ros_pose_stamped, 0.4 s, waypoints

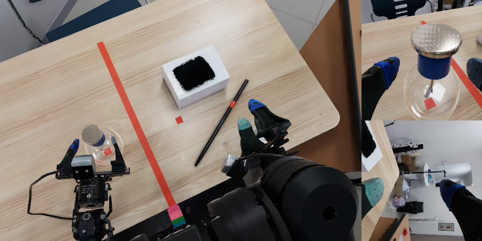R 178 -215 253, 99 -5 -12, 11 -16 98, 65. L 297 103 123, 92 -35 -18, -36 -93 0, 80. Camera 43 -4 872, 27 -13 -95, -43 -90 0
right_pose: {position: {x: 0.1780, y: -0.2154, z: 0.2525}, orientation: {x: 0.578, y: 0.472, z: 0.495, w: 0.444}}
right_gripper: {position: 0.0652}
left_pose: {position: {x: 0.2968, y: 0.1029, z: 0.1230}, orientation: {x: 0.754, y: -0.142, z: 0.631, w: 0.116}}
left_gripper: {position: 0.0801}

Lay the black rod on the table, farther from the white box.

right_pose: {position: {x: 0.1928, y: -0.2164, z: 0.2183}, orientation: {x: 0.753, y: 0.249, z: 0.479, w: 0.376}}
right_gripper: {position: 0.0639}
left_pose: {position: {x: 0.2704, y: 0.1106, z: 0.1294}, orientation: {x: 0.754, y: -0.143, z: 0.631, w: 0.116}}
left_gripper: {position: 0.0934}
